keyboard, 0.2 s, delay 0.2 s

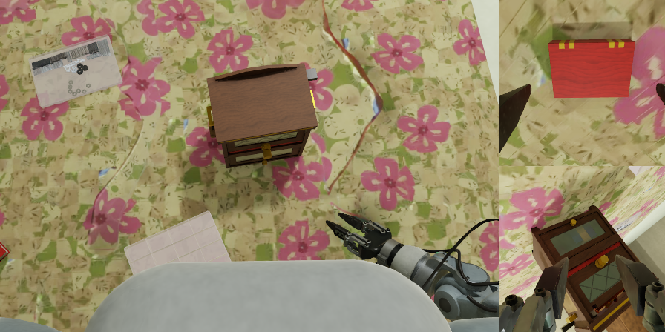R 192 1031 149, -67 49 55, -73 -51 -44, 44. L -652 1147 98, 0 100 0, -73 0 68, 101. Camera 1200, 0 97 26, 100 0 0

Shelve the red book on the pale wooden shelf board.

L> d1 f12
